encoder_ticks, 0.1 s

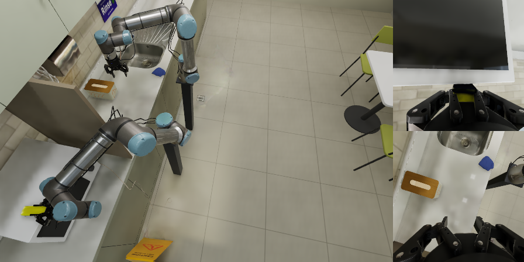R joints 121 -87 89 -92 -90 -78, 373 73 309, -1 -1 -100, -95 -32 1, 79. L joints 153 -52 62 2 -220 189, 427 978 306, 97 21 -13, -21 98 -1, 36. Camera -353 928 1293, 10 -47 -87, -98 -21 0
3424,1058,3064,999,1023,1161,79,3788,1458,2749,2072,-450,4196,36

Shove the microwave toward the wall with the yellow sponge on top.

3424,1058,3064,999,1023,1161,79,3786,1463,2744,2078,-452,4201,0
